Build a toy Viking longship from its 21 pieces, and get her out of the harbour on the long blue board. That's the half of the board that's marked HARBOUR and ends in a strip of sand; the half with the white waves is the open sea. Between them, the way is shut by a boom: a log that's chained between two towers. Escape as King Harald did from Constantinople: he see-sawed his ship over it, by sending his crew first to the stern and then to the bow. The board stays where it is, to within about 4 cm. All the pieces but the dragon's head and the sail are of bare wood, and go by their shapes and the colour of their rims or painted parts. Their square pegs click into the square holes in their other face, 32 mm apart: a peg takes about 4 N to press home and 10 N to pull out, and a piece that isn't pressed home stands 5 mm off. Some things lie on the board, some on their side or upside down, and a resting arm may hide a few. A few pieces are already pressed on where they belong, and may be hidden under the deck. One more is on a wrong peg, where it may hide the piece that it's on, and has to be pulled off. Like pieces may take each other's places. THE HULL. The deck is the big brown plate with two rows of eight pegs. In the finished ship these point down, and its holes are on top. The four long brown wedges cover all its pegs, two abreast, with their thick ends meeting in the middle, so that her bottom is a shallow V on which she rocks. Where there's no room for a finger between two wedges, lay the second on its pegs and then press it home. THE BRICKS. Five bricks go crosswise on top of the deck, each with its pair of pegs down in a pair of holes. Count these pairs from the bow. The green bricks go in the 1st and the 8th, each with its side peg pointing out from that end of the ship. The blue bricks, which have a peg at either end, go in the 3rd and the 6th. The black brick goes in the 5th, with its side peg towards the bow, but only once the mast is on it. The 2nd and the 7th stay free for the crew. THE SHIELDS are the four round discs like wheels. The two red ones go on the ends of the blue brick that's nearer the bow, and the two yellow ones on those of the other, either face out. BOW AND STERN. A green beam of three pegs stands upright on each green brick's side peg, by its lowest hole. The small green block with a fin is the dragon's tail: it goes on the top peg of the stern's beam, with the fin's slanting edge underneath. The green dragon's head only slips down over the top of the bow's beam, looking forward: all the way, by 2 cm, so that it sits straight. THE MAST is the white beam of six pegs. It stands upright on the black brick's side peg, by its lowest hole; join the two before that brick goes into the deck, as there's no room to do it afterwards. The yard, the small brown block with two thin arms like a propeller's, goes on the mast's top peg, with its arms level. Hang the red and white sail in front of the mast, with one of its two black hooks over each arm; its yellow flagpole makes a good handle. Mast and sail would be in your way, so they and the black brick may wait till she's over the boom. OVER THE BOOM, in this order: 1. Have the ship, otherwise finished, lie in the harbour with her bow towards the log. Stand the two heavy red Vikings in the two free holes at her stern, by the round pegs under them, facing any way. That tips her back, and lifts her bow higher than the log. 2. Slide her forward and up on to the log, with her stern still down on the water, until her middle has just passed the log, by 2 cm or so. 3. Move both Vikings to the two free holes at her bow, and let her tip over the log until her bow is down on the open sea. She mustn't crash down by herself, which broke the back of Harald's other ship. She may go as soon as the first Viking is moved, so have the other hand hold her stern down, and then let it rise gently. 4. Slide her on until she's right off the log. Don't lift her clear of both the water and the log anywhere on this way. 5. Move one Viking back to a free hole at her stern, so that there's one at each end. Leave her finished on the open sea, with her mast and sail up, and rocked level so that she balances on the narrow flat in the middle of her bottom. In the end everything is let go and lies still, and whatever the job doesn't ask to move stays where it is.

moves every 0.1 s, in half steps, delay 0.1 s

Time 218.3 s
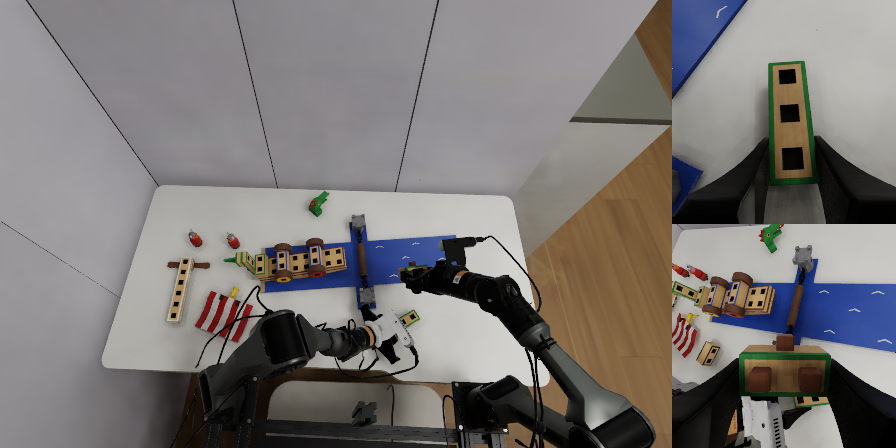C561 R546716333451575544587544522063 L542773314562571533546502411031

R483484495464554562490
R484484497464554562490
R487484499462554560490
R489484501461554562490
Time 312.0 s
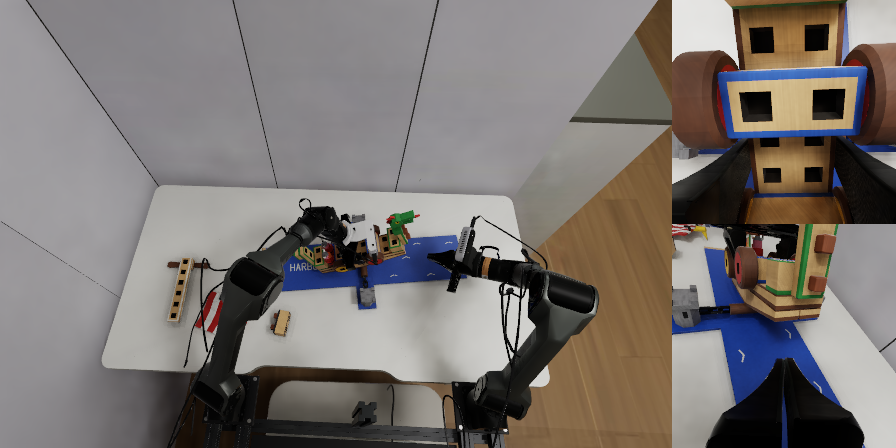C561 R565748358419543539532477592000 L519758365547588504507501400063

L552452501507500477490
L558448501507500477490
L561446501507498477490
L545460497505500486490
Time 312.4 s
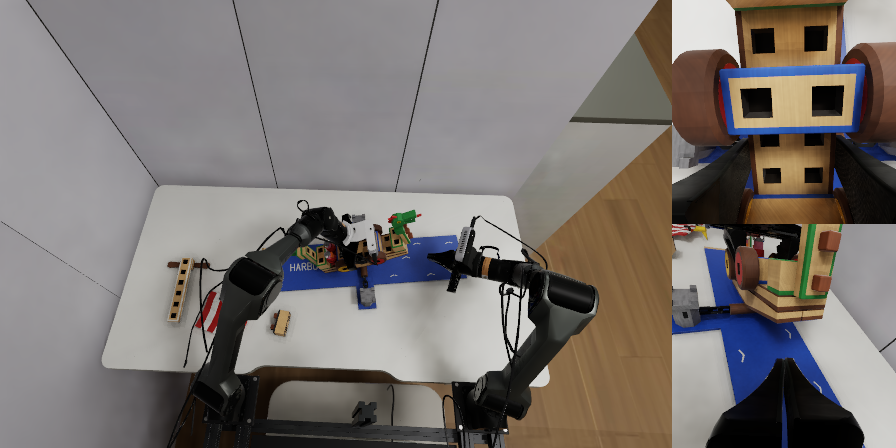C561 R565748358419543539532477592000 L521758365551586504507501400063

L530474497502500494490
L517492493500502503490
L506506490498502509490
L506504490499502507490
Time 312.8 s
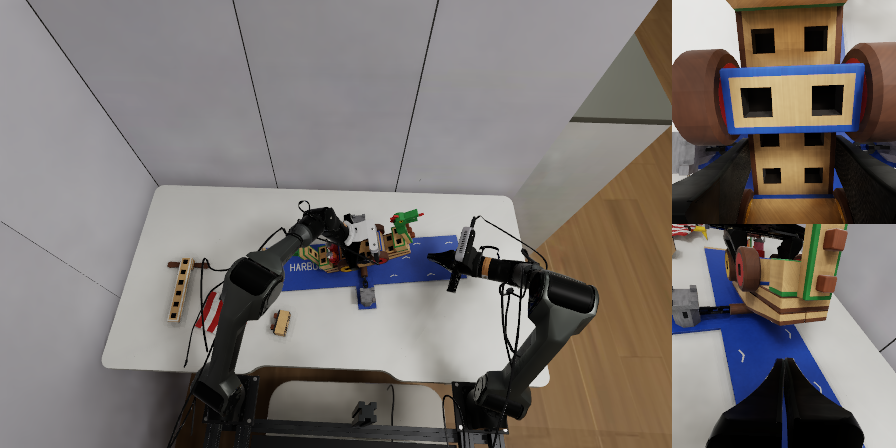C561 R565748358419543539532477592000 L522757365552585504507501400063

L508502491
L508502491
L508502491
L508502491
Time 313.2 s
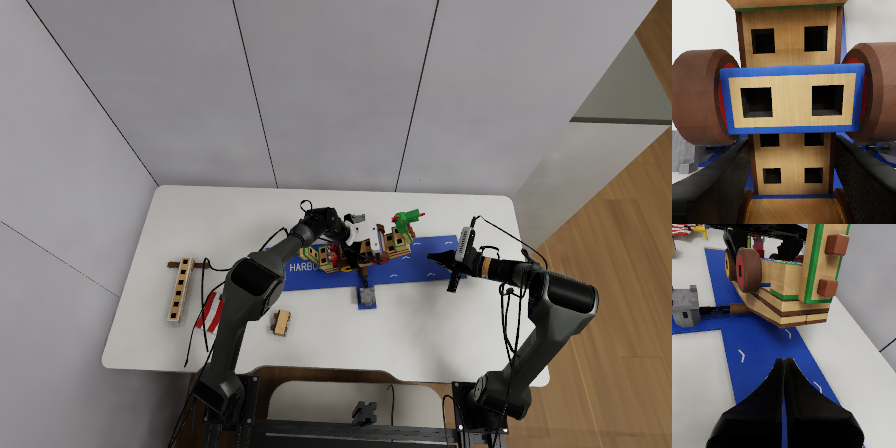C561 R565748358419543539532477592000 L522758365551586505508501400063

L508502491
L505502491
L507502493
L507502493
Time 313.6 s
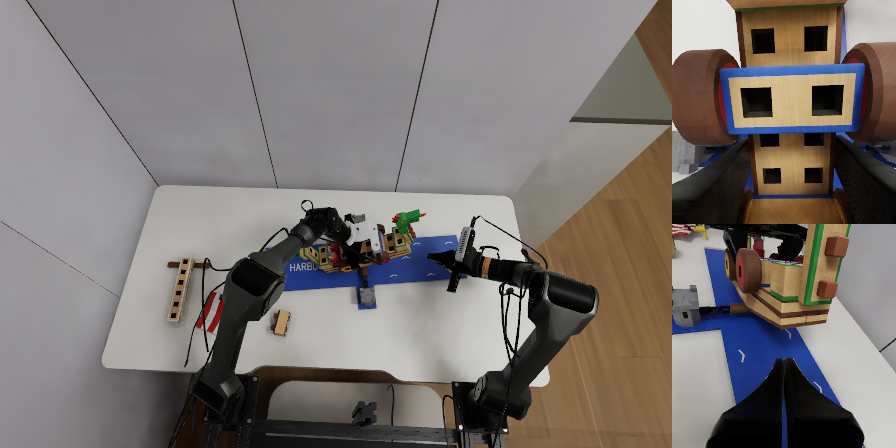C561 R565748358419543539532477592000 L522758365550587505508501400063

L505500494
L504500496
L504500496
L501500499500502494490
L499500501500500492490
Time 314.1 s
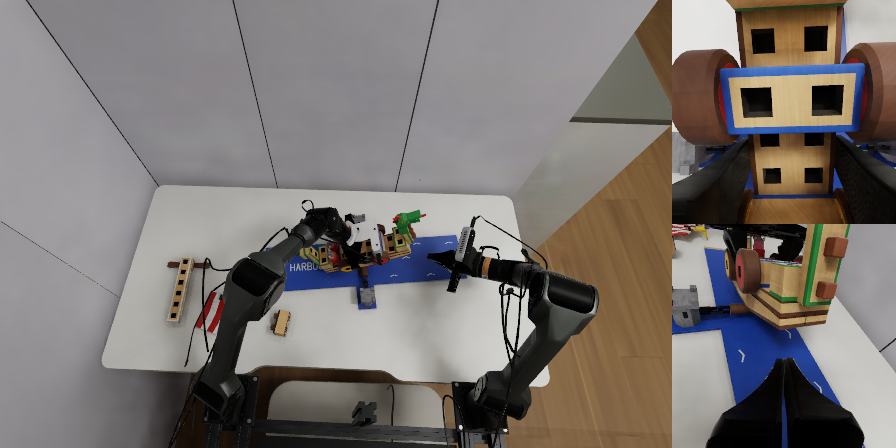C561 R565748358419543539532477592000 L522757365550587505507501400063

L497500500500500492519
L499500499497498495519
L499500499498496496513
L492492509498494496500
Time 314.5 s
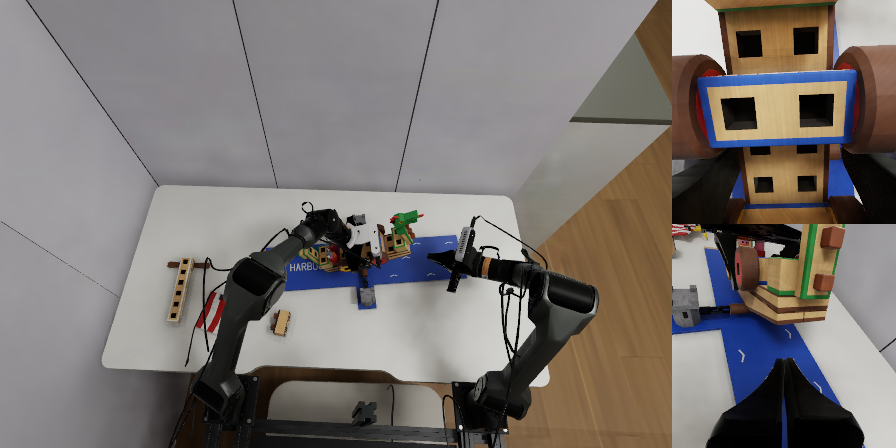C561 R565748358419543539532477592000 L523759363552586502503501400080

L488490513500494497500
L488488513500494497500
L488490513500494497500
R475512516 L476468508500494497500
